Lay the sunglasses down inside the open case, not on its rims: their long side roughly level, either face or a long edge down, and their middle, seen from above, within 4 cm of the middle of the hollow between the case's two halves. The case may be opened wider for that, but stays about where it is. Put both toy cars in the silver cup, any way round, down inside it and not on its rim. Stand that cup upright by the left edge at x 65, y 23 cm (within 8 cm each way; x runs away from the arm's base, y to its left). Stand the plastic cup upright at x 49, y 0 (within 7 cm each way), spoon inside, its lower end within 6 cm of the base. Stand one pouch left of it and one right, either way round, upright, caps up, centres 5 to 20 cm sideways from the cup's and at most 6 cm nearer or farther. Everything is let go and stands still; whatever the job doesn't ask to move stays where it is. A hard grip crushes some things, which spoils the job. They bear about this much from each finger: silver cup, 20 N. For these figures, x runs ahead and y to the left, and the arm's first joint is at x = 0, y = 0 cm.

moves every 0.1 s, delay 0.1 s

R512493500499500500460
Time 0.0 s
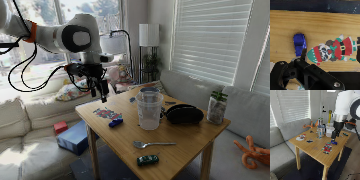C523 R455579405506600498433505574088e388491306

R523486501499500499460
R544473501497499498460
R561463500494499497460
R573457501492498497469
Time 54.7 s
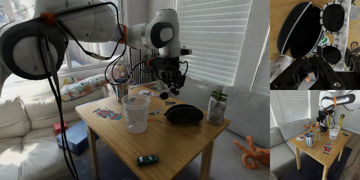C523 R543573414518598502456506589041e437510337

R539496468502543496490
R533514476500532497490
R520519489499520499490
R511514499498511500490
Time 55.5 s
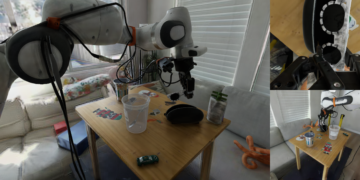C523 R555573403522597495501505600041e441513338

R503501501
R502502500
hold
R498501499
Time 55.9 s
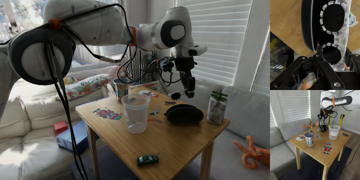C523 R556573404523597495502505600041e442513339

R497499499
R497499499
R498499499
hold
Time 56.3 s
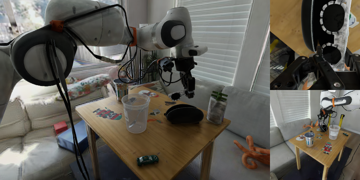C523 R556573404523597494503505600041e442514339

hold
hold
R502513498499500504490
R504527498499500508490
R508535499499500508490
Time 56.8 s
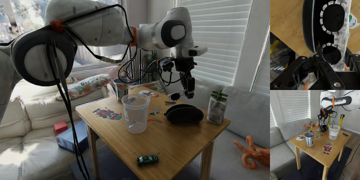C523 R555574403521598493503507600041e443515340

R513540501501500505490
R512534502502499503490
R510527503503499502490
R509523504504498501490
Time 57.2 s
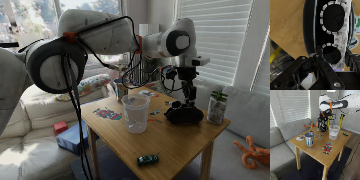C523 R557583401516598489504510599041e446519342

R509528504504498501490
R509528504504498501490
R508528504504498501490
R507525504504498501490
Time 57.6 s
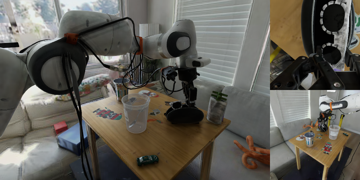C523 R558585401516598489504510599041e447520342

R505514504504498501490
R503506504504498500490
R503502504504498500490
R502501503504498500490
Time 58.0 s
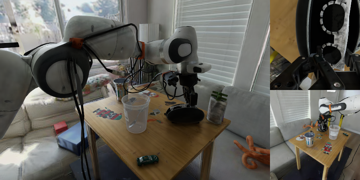C523 R559590402515598490504510599041e448522342

R501502501503499501490
hold
hold
R498500501
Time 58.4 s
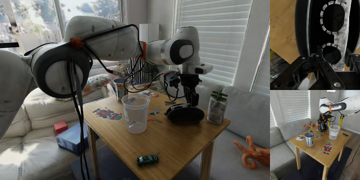C523 R560590402515599493503507600041e449522342

R498499501
R498499501
R498499501
R498499500
R498499500
hold
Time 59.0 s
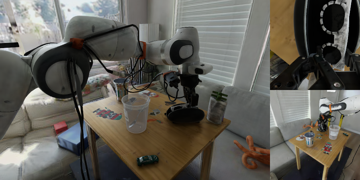C523 R560590403515599493503506600041e449522342

R499499499
R499499499
R499499499499500500514
R499499499499500500507
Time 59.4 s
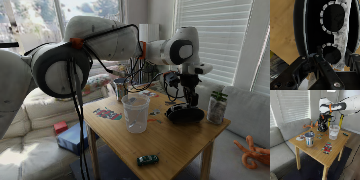C523 R560590403515599493503506600041e449522342

R499499499499500500507
hold
R498491499
R497483499
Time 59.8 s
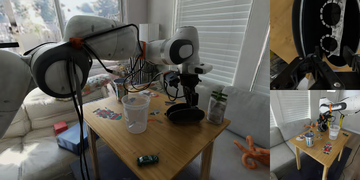C523 R560590403515599493503506600048e448521342

R501462494500493496500
R506445490501487492500
R516439480503475486500
R525442471506467480500
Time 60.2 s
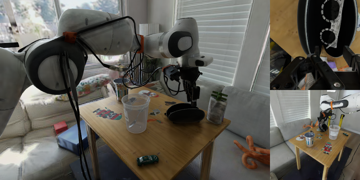C523 R561579402520598496495505600048e446518339

R530450463509461478500
R529456459511459479500
R526470465509467484500
R526481472506476488500
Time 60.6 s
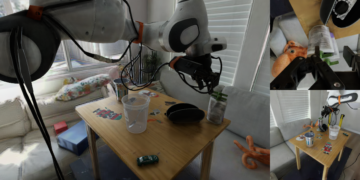C523 R571562393538591517459500591048e440508329

R517492488503486493500
R511499501502492496500
R506501507502496497500
R506500507502498498500
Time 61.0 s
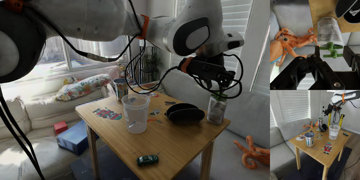C523 R575559387540588525446500584048e438505323

R506500504
R507499502
R507500501
R506501501
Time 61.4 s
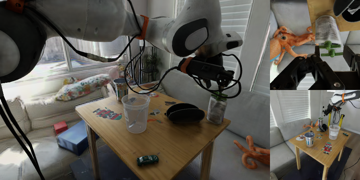C523 R575558388541587527445500584048e438505323

R505502501
R503501501
R502500502
R502499501
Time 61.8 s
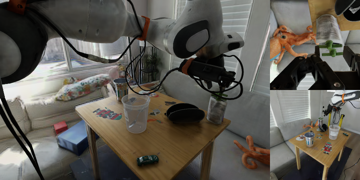C523 R576559388541587527445500584048e439506323

R502498501
R502498501
hold
hold
hold
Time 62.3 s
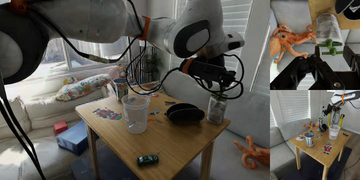C523 R577559388542586528445500584048e439506323

hold
hold
hold
R498500499
R498500499500500500540
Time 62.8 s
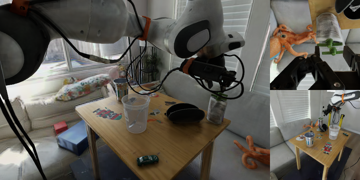C523 R577559388542586528445500584048e440506324

R498500499500500500540
R504508506500498500538
R510515513500497500528
R517528519500496500518
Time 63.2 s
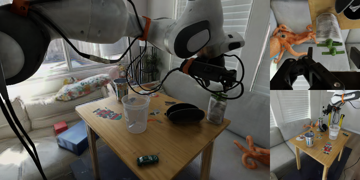C523 R577559389542587528445500583075e440507324

R523538523500496500509
R525540521500497499500
R526537519
R523527515
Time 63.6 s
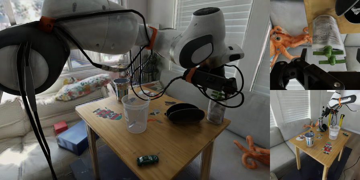C523 R581570394539588529442499581089e446512326

R519518512
R514508508
R510501505
R507497503
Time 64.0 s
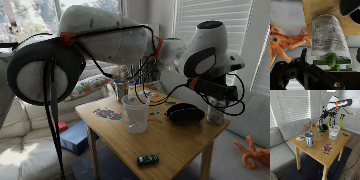C523 R585577396538587530441498581089e451517328

R505497502
R504499501
R503501500
R502502499
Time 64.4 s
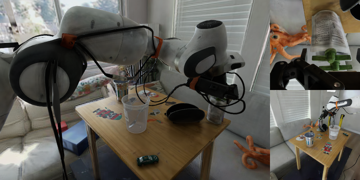C523 R586576398540587530441499581089e451517328

R501502498
hold
hold
hold
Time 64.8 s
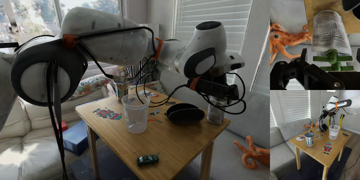C523 R586577397541586530441500581089e451518329

hold
hold
R499499500500500501460
R499499500500500501460
R499499500500500501460
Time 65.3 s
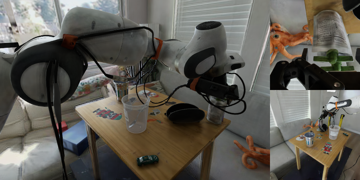C523 R586576397541586529441500581081e451518329

R499500500500500501460
R499501500500500501460
R499501500500500501460
R499501500500500501460
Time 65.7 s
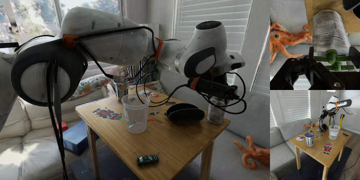C523 R587576397541586530441500581066e451518329

hold
hold
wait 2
R499491500
R499481500
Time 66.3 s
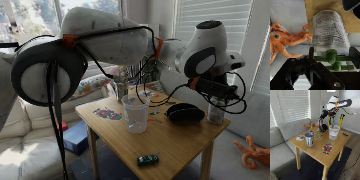C523 R586576397540587529441500581066e451518329

R498458502
R497437504500501499490
R479436521500502499490
R461443536
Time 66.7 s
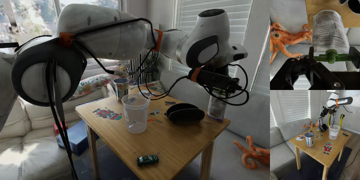C523 R586566398539587529441499581066e450517330

R445462550500503499490
R435477555
R430490553499503500490
R429496548499503500490
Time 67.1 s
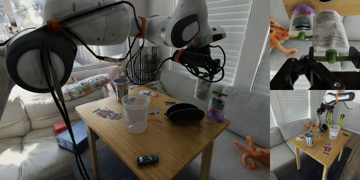C523 R572554415540587529442499582066e444513333

R427498541499504499490
R425499536500504498490
R420501525500504497490
R415502516501504497490
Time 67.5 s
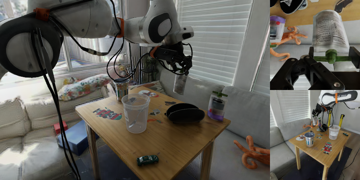C523 R551555432539588527445499583066e434507336

R411504500501504497490
R408506487501503497490
R408508471501503497490
R408510461501503497490
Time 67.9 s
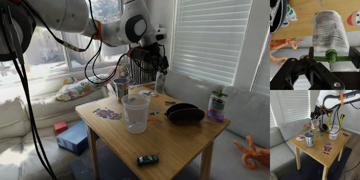C523 R527556438540588525448500585066e420499332

R409512451502502497490
R410513446502502496490
R411514443502502496490
R412515442502502496490
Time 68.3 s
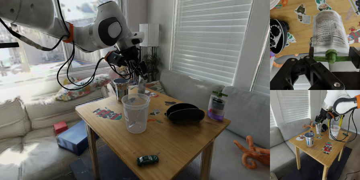C523 R503560428540589523451500587066e403492320

R420522448503501496490
R429529453503501496490
R452534466503500496490
R472535477503500497490
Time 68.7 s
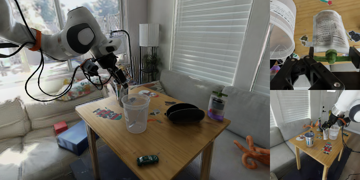C523 R481566416542588521453501588066e387491306

R488529487503499497490
R496522494503499497490
R499512497503499497490
R500505498503499497490
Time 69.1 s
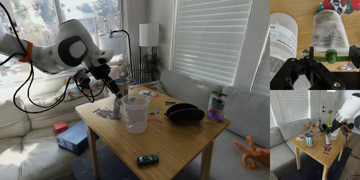C523 R476575412542588521453501588066e383491303

R501501499503499497490
R501500499503499497490
R501500499503499497490
R501500499503499497490
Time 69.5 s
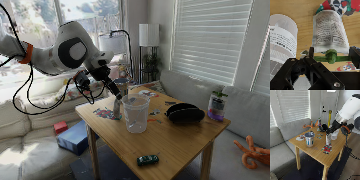C523 R476575412542588522453501588066e383491303

R501500498502500497490
R499499497
R498498497
R498498498
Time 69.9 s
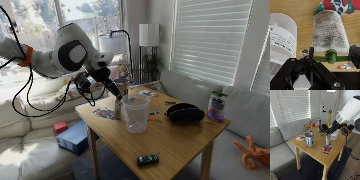C523 R476576412544587524452500588066e382491303

R499498499
hold
hold
hold
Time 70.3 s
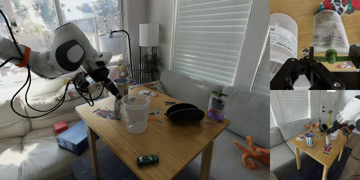C523 R476575411545586524453500588066e381492302

hold
R501501501499500501523
R500501501500500501523
R500501501500500501523
